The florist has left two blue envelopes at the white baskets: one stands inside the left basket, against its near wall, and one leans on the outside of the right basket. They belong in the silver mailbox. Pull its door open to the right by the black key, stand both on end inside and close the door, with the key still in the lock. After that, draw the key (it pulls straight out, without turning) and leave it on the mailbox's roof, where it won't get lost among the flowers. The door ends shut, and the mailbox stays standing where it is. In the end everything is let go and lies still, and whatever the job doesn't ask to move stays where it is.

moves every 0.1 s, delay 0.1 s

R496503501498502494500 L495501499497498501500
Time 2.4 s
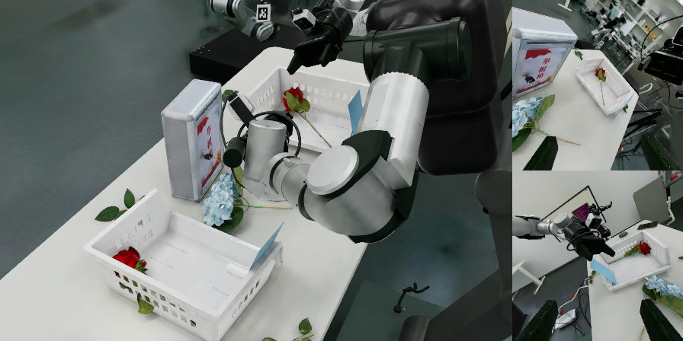C536 R528645547455524414428546551086e619639606 L505662506504535594576439520087e532617396

R492505502495505489500 L489503498493496502500
R486509503493508482495 L482505493490493505494
R483512503491511476495 L478507488488491507494
R480514503489512473492 L477510480489487507492
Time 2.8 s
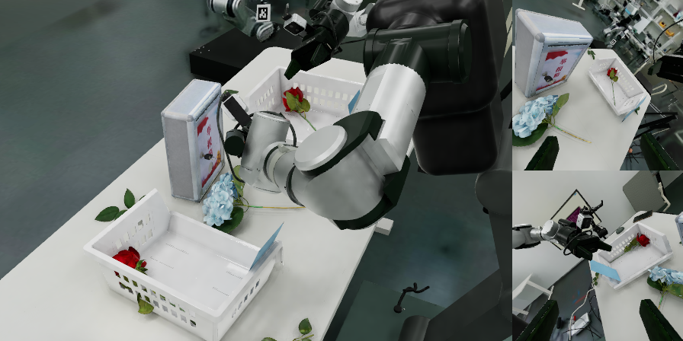C536 R524648548452526416445565552083e617638607 L499663504494545589576444533083e528609396

R480515503488513471495 L476511475492484507495
R479516503488513471493 L479512471494484508494
R480515503489513472495 L480511471496485510500
R480516503489514472493 L483509473497490514495
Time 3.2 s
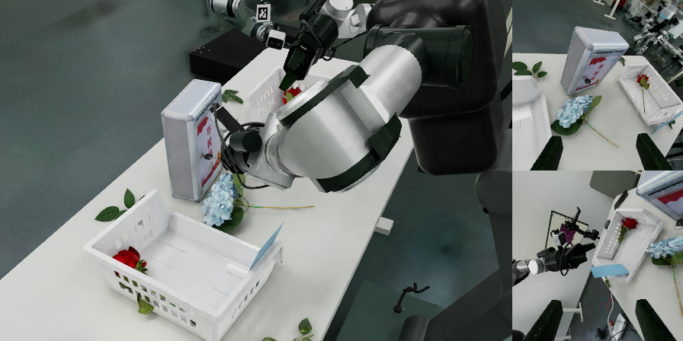C536 R516654549449533421488589544075e611635611 L489667494469551580572458555075e523595397

R480516503489515472495 L486508475497495518500
R480516502489516472493 L489512479494501519495
R480516502490516473495 L494518481492506517500
R480516502490516474493 L493521481492510516493
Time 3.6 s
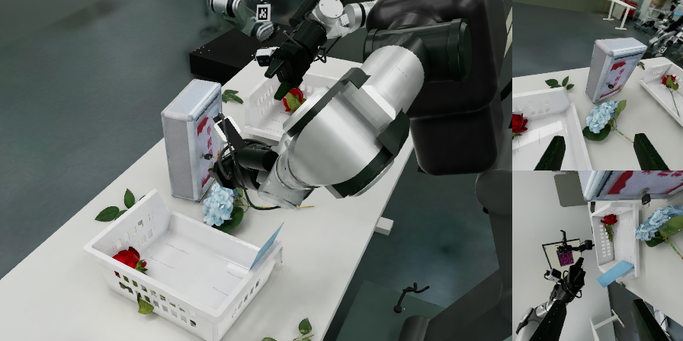C536 R508661550447542426536590525067e603632613 L483671485454545576579481558070e525596395

R480516502490517474495 L491523480491511515494
R480515502490518474492 L486523475490512514491
R480515501491519474495 L484523472490513512494
R479514500491520475492 L480518465488513510492
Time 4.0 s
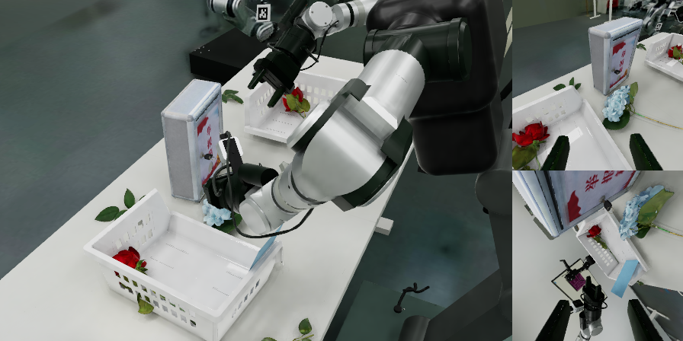C536 R500668551447553434572569497058e594630614 L480679477458545579589505545060e526599395

R479514498492521477495 L480514460487513507495
R480514498492523478492 L482510456486513505493
R481514496492523478494 L485507454486513504495
R482515496493525479491 L492503456489516504494
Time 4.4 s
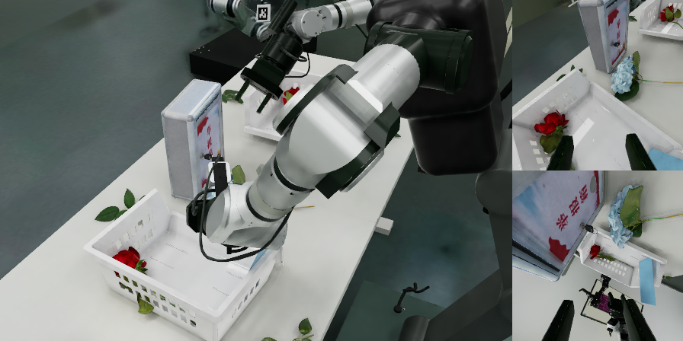C536 R492674551447564444585538462049e584630611 L474685461469556577595519524052e522595397

R482514494493526480494 L499501458492518504500
R484515493493526482495 L506503463493519503500
R484515492494528483500 L509505469493520502500
R486516491495529485500 L512507478494520503500
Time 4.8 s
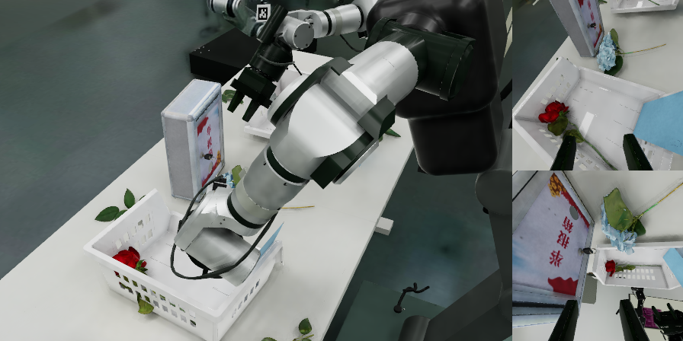C536 R486681550448575459569509428041e576634605 L475686445487564576597525495048e520594398

R486516490495529486500 L514509483494520503500
R487517490495530487500 L524507482497519498500
R487516489495532489500 L530504480499517493500
R489517487495532491500 L530503486498515493500
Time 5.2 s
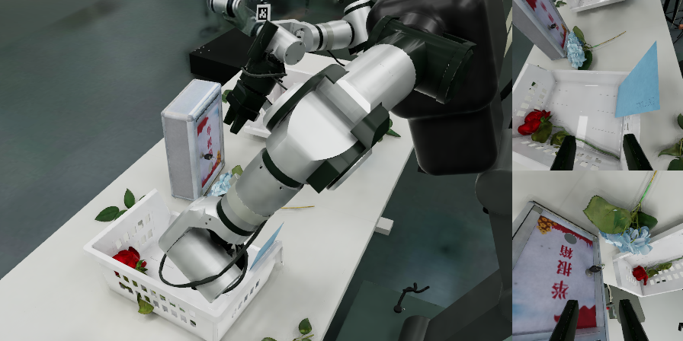C536 R480689548449583478530493405041e569640593 L483689437509568572591523467048e519596399

R490517487496532492500 L527501495498514496500
R492515488497530494500 L521499500498511498500
R492512488498527497500 L515499500498508499500
R495509491498519498500 L506499500499504499500
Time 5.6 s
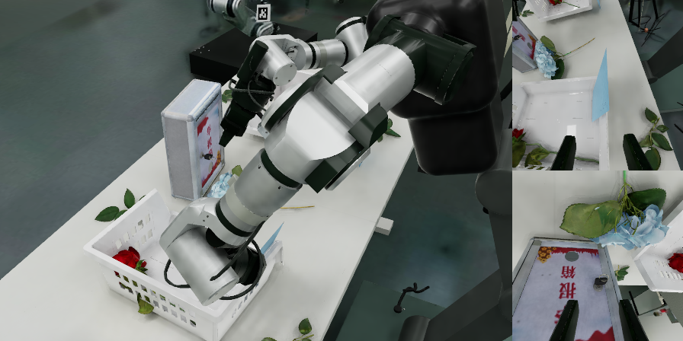C536 R477695545452588497483487402041e563645578 L493689435525570567585517450048e518597400

R496505492498513499500
R497502497500507500500
R499500497
hold
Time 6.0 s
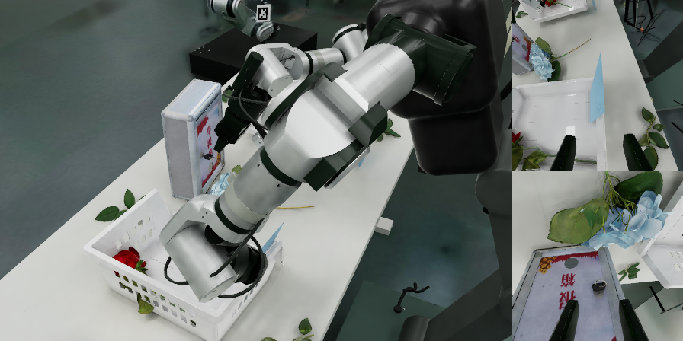C536 R475697543453588503467486407041e561647571 L494689435527570566584517448048e518596400

hold
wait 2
R491508502 L504502504505501501492
R483517504500499500500 L508503507510502502492
R481521505500499500492 L512507511513502502484
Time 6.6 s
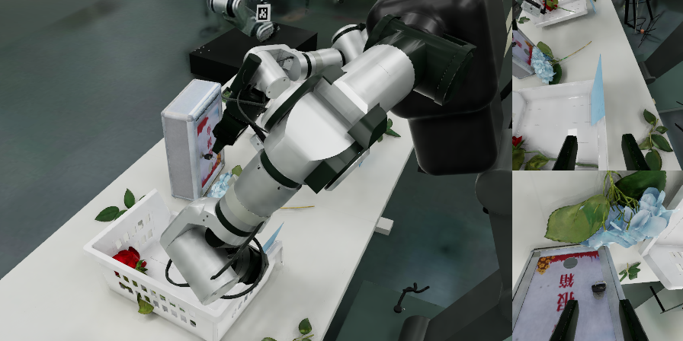C536 R473700543453588504468486406041e560646570 L495689436527567569583520448043e518598400

R481521504499499500492 L512510513515502503488
R485518502499500499493 L510512515511501501486
R490515501 L506513514506500500492
R495507499 L503510514504500501490
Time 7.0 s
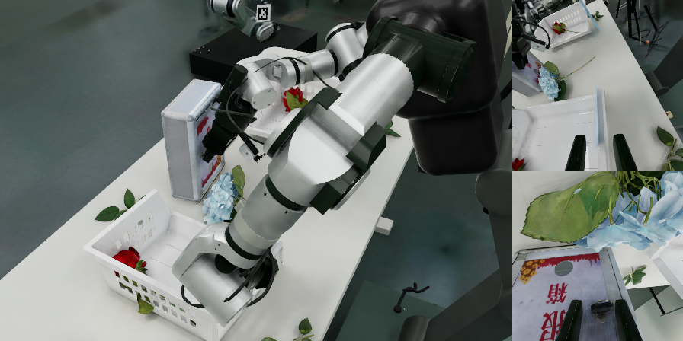C536 R467708545453588503468486406032e556643565 L499693441528555579581531450025e519607400

R498502500 L503509513503500501494
R498499500500500501469 L501506507501500501480
R499500500500500501469 L500502502500500500483
R500500500500500500480 L499500500500500500494
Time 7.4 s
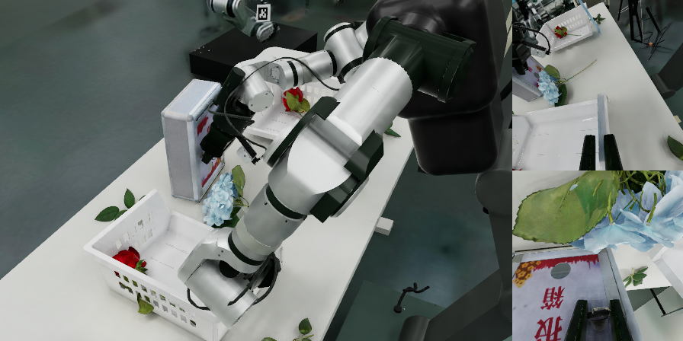C536 R466709544453588503468486406021e555642564 L500696445528553580581533451004e519610401

R500500500500500500480
R500500500500500500480
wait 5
R503500499500498500490 L499487501
R505500499500495500490 L497473501
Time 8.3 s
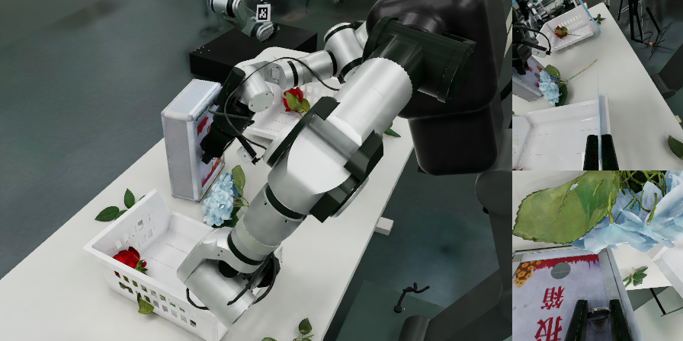C536 R466709544453588503469486406021e555643564 L500695445528552580581533451001e519609401

R506500499500494500490 L492459503500499500500
R507500500500494500490 L490452507500498500500
R507500500500494500490 L483453525501492497500
R506500500500495500490e503499515 L477457540501487494500
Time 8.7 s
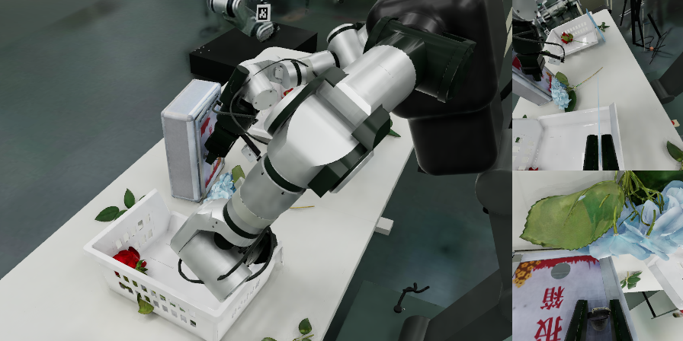C536 R468709544453588499476486404021e557644567 L498680448526552581583531453002e519596399

R506500500500495500490e502498515 L475460549502486493500
R507500501501494501490 L474461550502486493500
R507500501501494501490 L473468554503485493500
R507500501501494500490 L472475556503485493500
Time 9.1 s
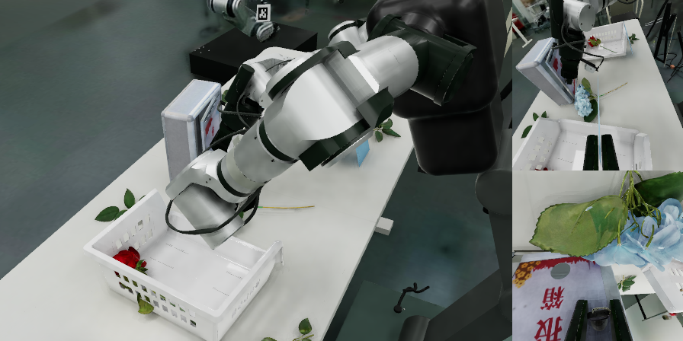C536 R471709543453588495484486402021e559644571 L487665467514548586594521473002e519587400

R506500501500494500490 L472481558503485493500
R506500501500494500490 L472484560503485493500
R507500502500495500490e503497514 L474487559503487493500
R507500502500495500490e502496514 L475489556503488494500
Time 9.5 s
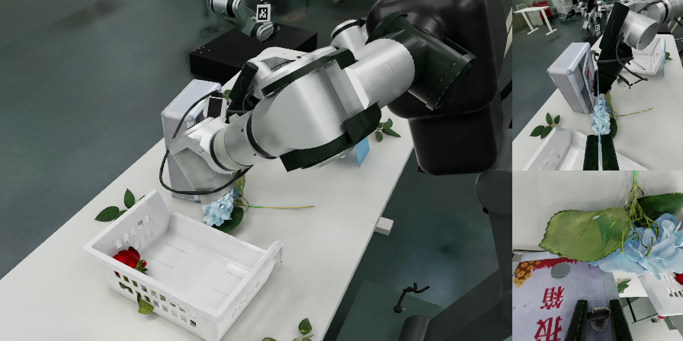C536 R474709543454588491492485401021e561645575 L476659490499546589599510496002e515590403

R506500502501494501490 L481492542502491496500
R505500502501495501490 L488495530502494497500
R503500502 L494497514501497499500
L498498504
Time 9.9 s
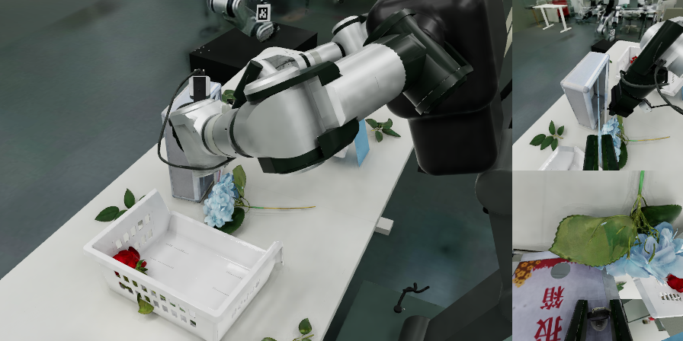C536 R476709543454588488498486401021e562644579 L469657505491544590600504508002e510596407

hold
hold
R503500501500497500490
R507500501500494500490
R508500502500493500490
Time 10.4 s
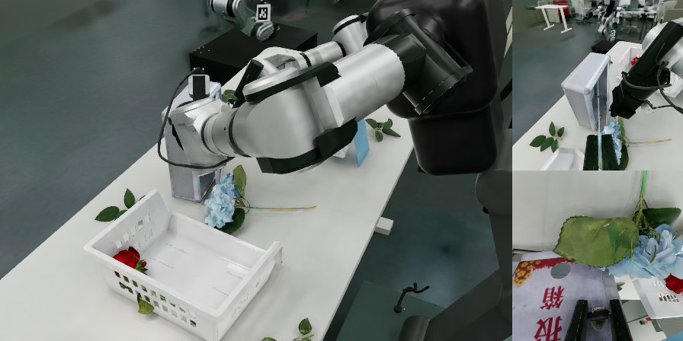C536 R477709544455588487502486401021e563644580 L468657505491543590600504508002e509596408

R508500502500494500490
R504500502500497500490
hold
hold
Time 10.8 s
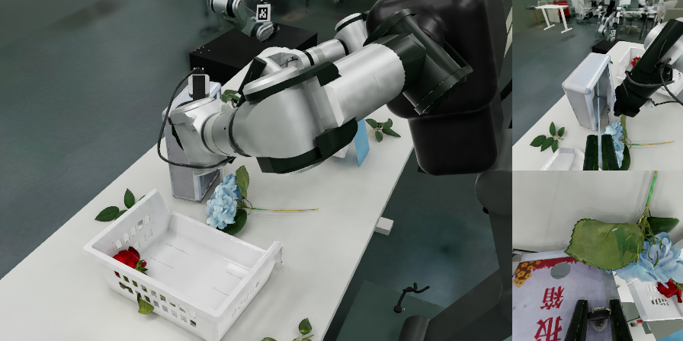C536 R479709544456588484508486401021e564644583 L468657505491544590600504509002e510596408

hold
R500500500500500500516
R500500500500500500517
R500500500500500500514
hold
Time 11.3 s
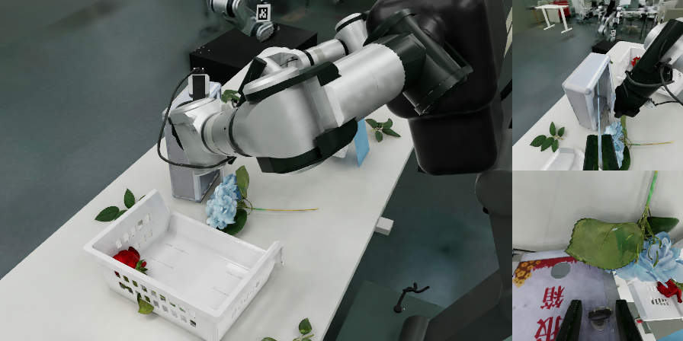C536 R479709544456588484508486401035e564644583 L468657505491543590600504509002e509596408

hold
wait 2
R507492502 L500505505501501500500
R514482504 L501510509502502500500
R518477508500498500500 L502513512502503499500
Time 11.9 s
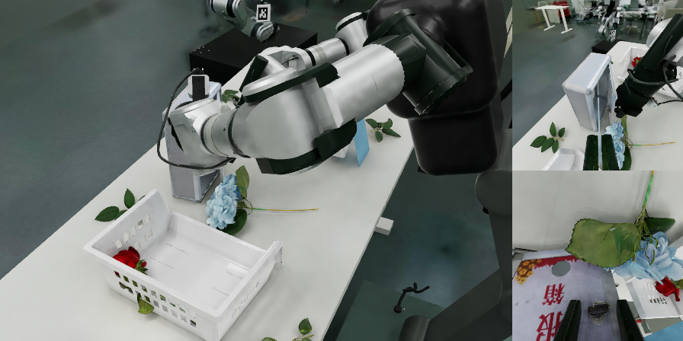C536 R481707544456588483508486401036e565643585 L468658506491543590600504508002e509597408

R518475510500497500500 L502515511502503499500
R519469519501488500500 L501514512503502500500
R521464526500480500500 L501514513503502500500
R519459538501476501500e517473539 L501514513503502500500
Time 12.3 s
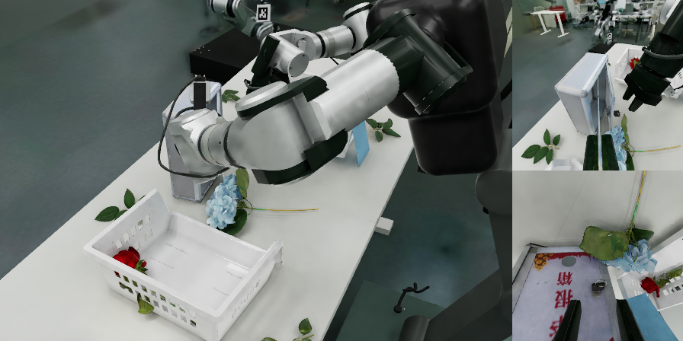C536 R489696549459588477522485404036e571640595 L468663511494540592600504505002e507604412

R519456540501473501500e516470535 L500514512503502500500
R518457539500474501500 L501514512504502500500
R517459538500475501500 L500513512504502501500
R512470529501482500505 L501511511503501500500
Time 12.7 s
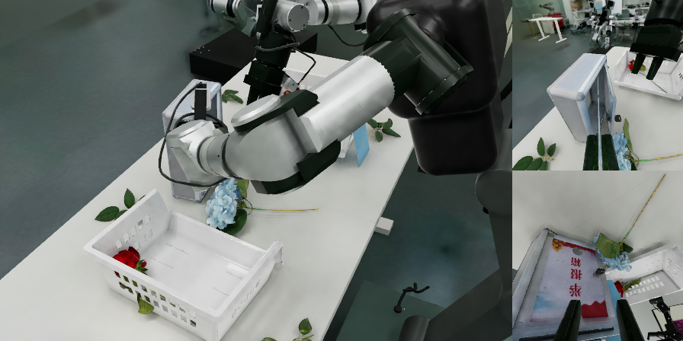C536 R498679562471588462559485420036e576628608 L468668516496536593600505502002e506611416

R507479521501489500505 L500510509502501500500
R504489509500494500500 L501506505
R500495505 L501502502
hold
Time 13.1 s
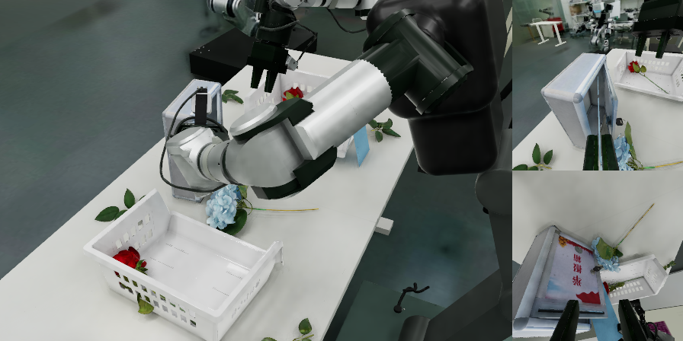C536 R501672569477588459570486430040e577622613 L468671519497534594600506501002e505616419

hold
L501508507502501500500
L501515514504502501500
L501519518505502501500
L500519518504501502500
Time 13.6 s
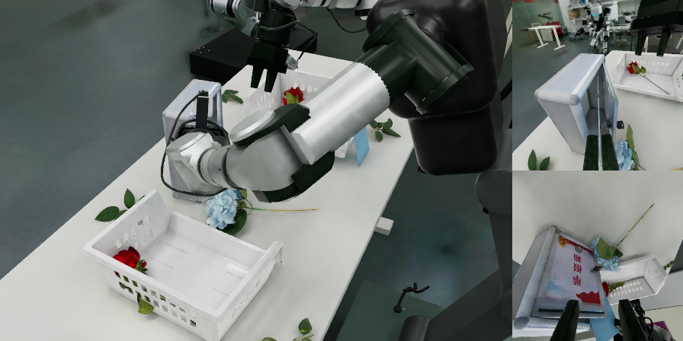C536 R501672570477588459570486430040e577622613 L468675522498530595600507500002e505621423

L500519518504501502500
L500518518504501502500
L499517517503500503500
L499515517502499503500
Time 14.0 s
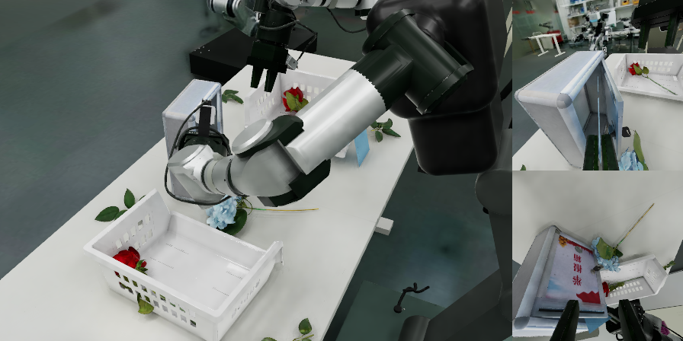C536 R501672570477588459570486430040e577622613 L468683529499525597599511499002e506630431

L499513516501499503500
L499512515500499503500
L498510513500498503500
L498509512499498503500
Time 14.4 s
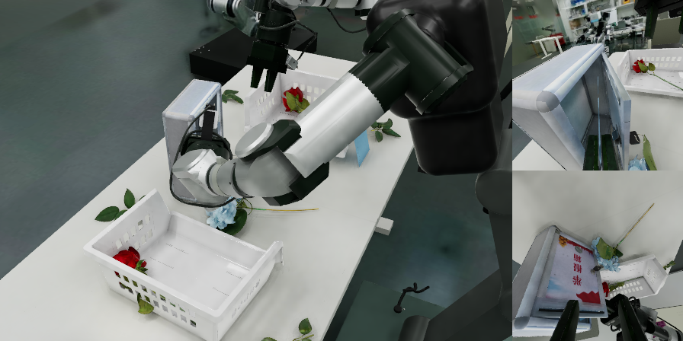C536 R501672570477588459570486430040e577622613 L468688535496524597599516500002e507635438

L498509512498498502500
L499508512498498502500
L500508511498498500500
L500507509497497499500
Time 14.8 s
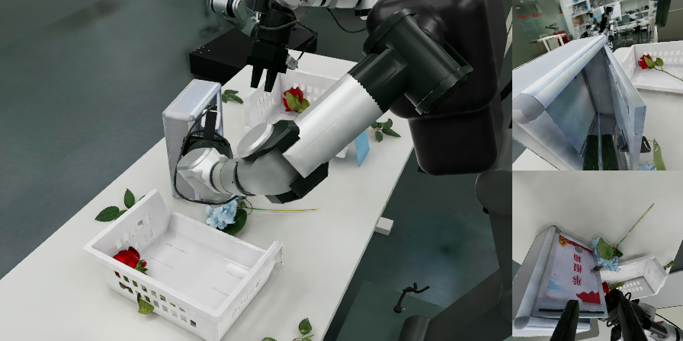C536 R501672570477588459570486430040e577622613 L467692540492527596598519503002e508637442

L499507508497497498500
L500506508497499497500
L500504505498499498514
L500501503499500500508
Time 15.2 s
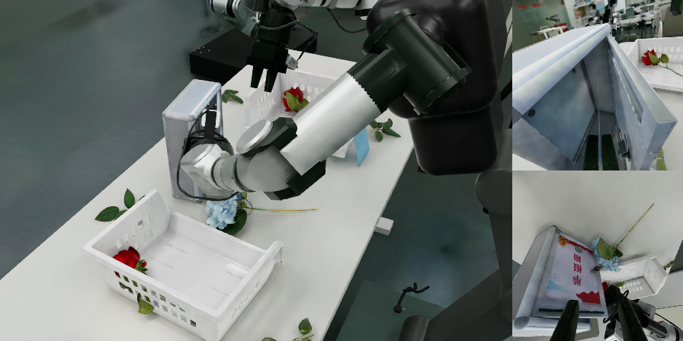C536 R501672570477588459570486430040e577622613 L466694542490531595599516505003e507637444

L501500501500500500505
hold
hold
hold
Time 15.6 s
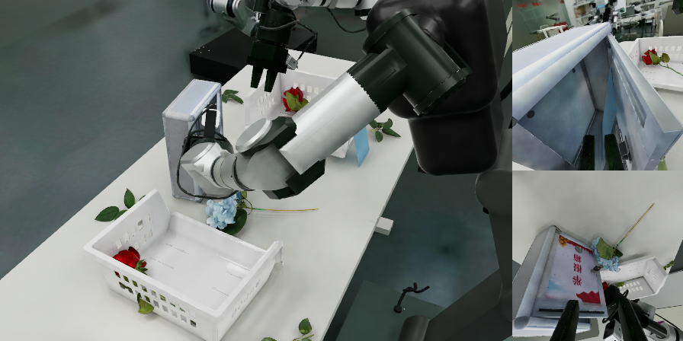C536 R501672570477588459570486430040e577622613 L466694543490531594599516505008e507637444

hold
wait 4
L501494493
L502487485501501499500
L501482476
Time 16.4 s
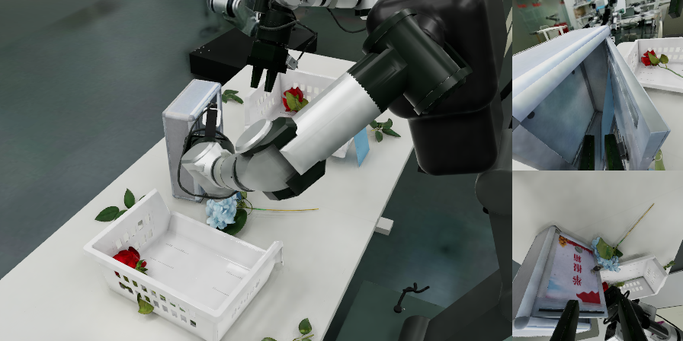C536 R501672570477588459570486430040e577622613 L467693541490531595599516505008e507636442

L502479473
L506474469500502499500
L509470467
L530479481496505498505
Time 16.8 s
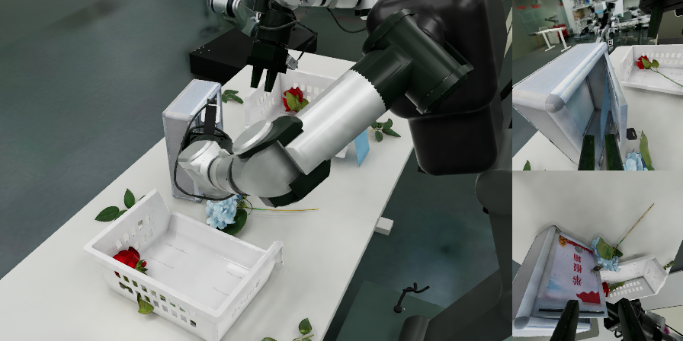C536 R501672570477588459570486430040e577622613 L469683531492530595599515503008e506629430

L550490497493509497505
L563497511491512496514
L562499515491511497512
L564497515492511498519
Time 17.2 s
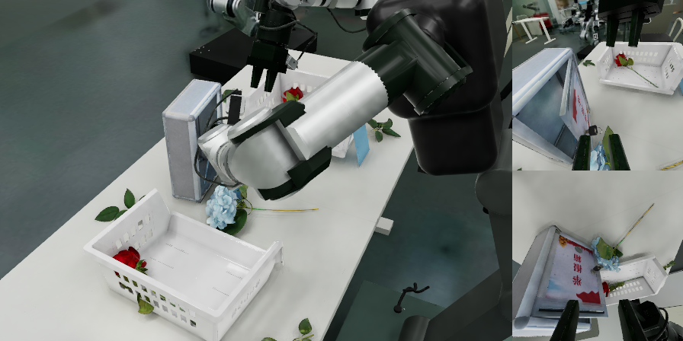C536 R501672570477588459570486430040e577622613 L488680530504540592599509491020e504619423

L564496512492510497513
L561500519493510497514
L558504527494510497508
L556507534493510497508
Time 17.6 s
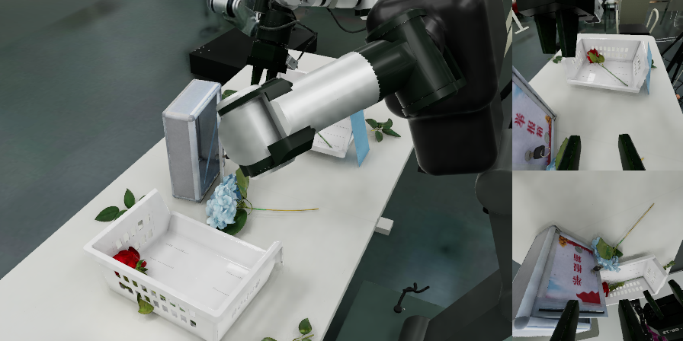C536 R501672570477588459570486430040e577622613 L513680537518549585597504478039e499614432

L553508537493510498500
L551509539494510499500
L550510540494508499500
L549511541493507499500
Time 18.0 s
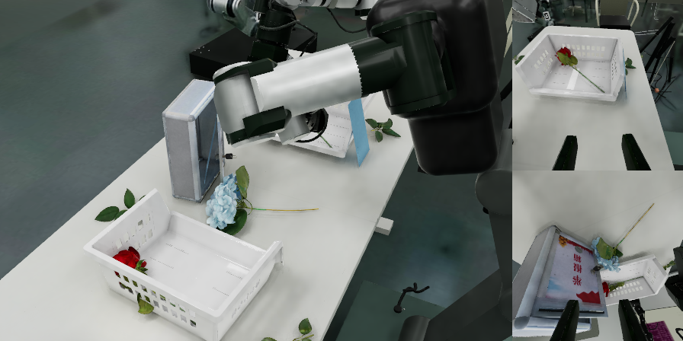C536 R501672570477588459570486430040e577622613 L535684553530556577594497466045e495615454

L548511541494507499500
L543511541495506500500
L540511539495505501500
L529508530496504501500
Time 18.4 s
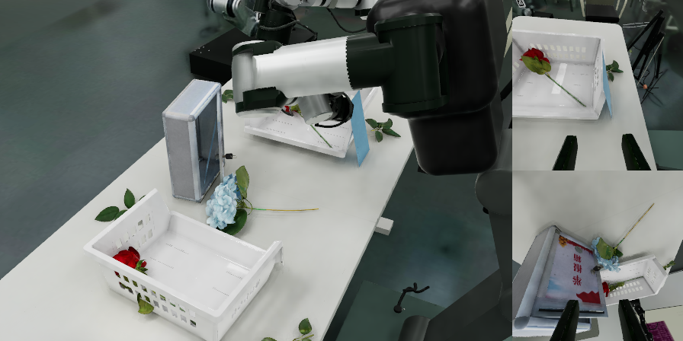C536 R501672570477588459570486430040e577622613 L554688569537561569591492459045e500616479

L519506521497503501500
L506504511
L502501504
Le499503497
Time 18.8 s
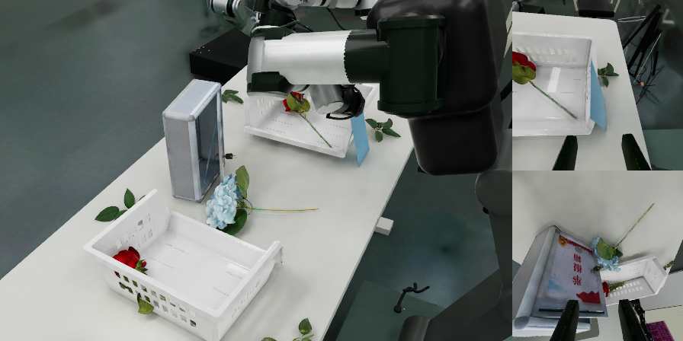C536 R501672570477588459570486430040e577622613 L561690576539564566589491456045e506615491

Le499503497
hold
L498500500
hold
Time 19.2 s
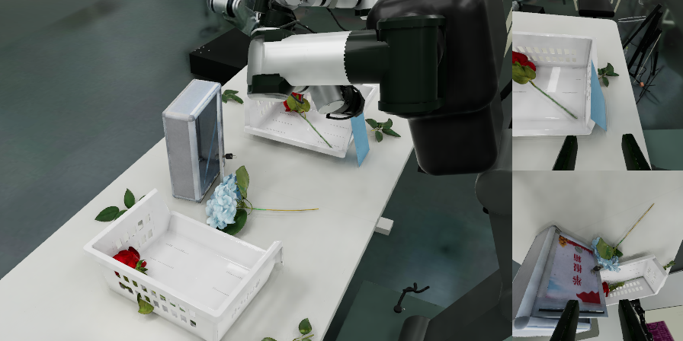C536 R501672570477588459570486430040e577622613 L561690576539564566589491456045e506616491

hold
hold
hold
L500503507501499493489
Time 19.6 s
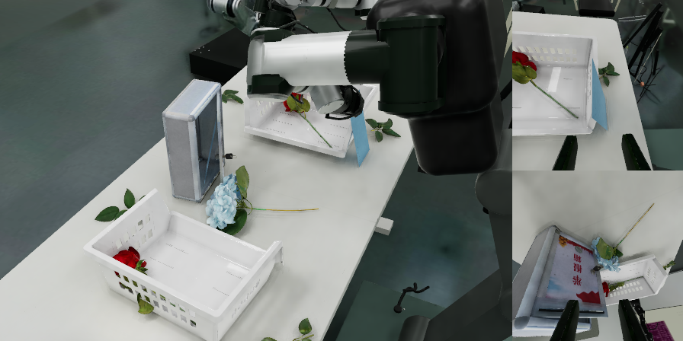C536 R501672570477588459570486430040e577622613 L560690576539564566589491456045e506616491

L500506514502499486489
L504513518501499487482
L509517518500499491487
L513516515500500494486
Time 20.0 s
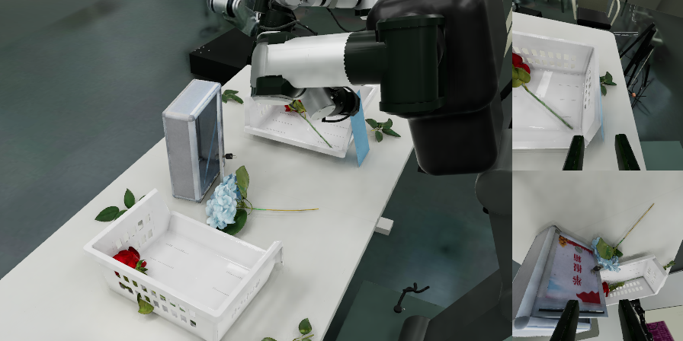C536 R501672570477588459570486430040e577622613 L561693582547556568588478457027e509619494

L511514512500500497492
L507508507500500499480
L504503502500500499483
L502501500500500499495
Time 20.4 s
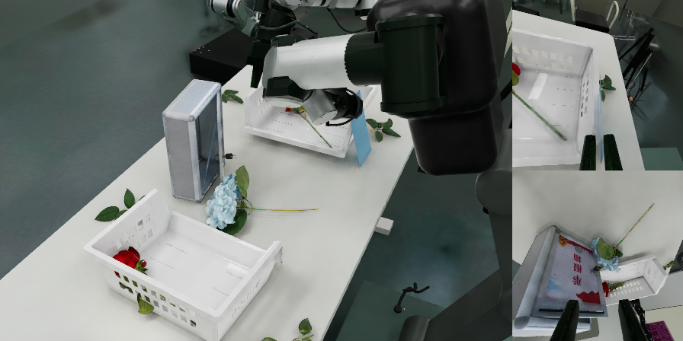C536 R501672570477588459570486430040e577622613 L564697586549554568587475457004e515623498

hold
hold
hold
hold
L500502499
L500502499
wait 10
L501487497
L502473496
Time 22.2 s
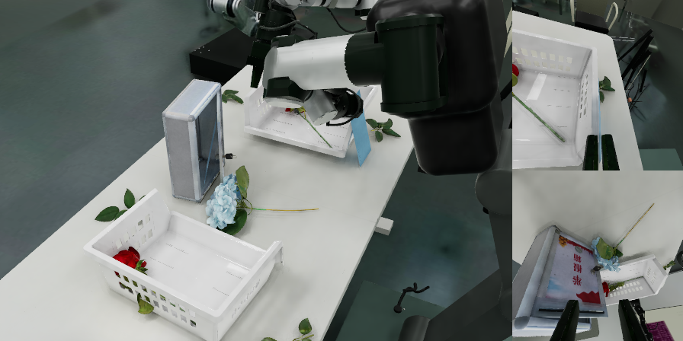C536 R501672570477588459570486430040e577622613 L565697586550554568587474458002e514622497

L499457491501501498500
L499451484502501496500
L485462466502498496500
L474474450503495495500
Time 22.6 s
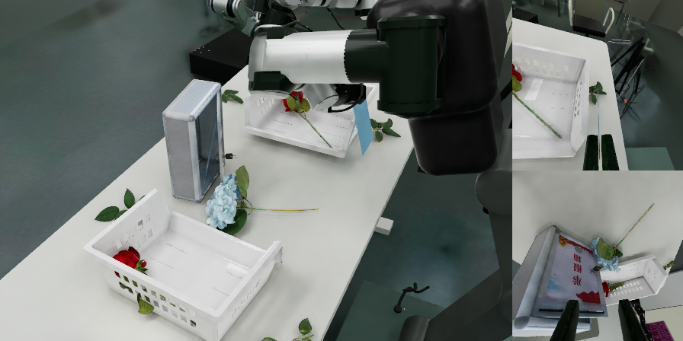C536 R501672570477588459570486430040e577622613 L564682580551552568586472457002e505615490

L466481443502493495500
L467478445501492496500
L463474449502491499500
L460473451502491501500
